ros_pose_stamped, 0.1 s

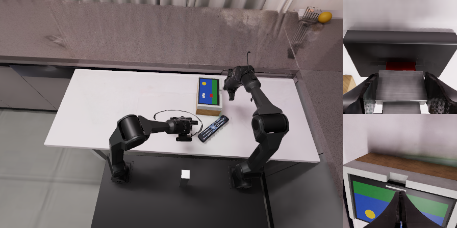R 417 -228 161, 32 5 -95, -95 -2 -32, 0. L 264 3 55, 52 2 -85, -4 100 0, 50. Camera -181 37 947, 48 2 -88, 5 -100 0
right_pose: {position: {x: 0.4173, y: -0.2277, z: 0.1608}, orientation: {x: -0.709, y: 0.686, z: -0.097, w: 0.132}}
right_gripper: {position: 0.0000}
left_pose: {position: {x: 0.2642, y: 0.0032, z: 0.0551}, orientation: {x: -0.020, y: 0.963, z: 0.003, w: 0.270}}
left_gripper: {position: 0.0498}

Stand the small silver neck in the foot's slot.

left_pose: {position: {x: 0.2628, y: 0.0050, z: 0.0485}, orientation: {x: -0.016, y: 0.965, z: 0.007, w: 0.261}}
left_gripper: {position: 0.0075}
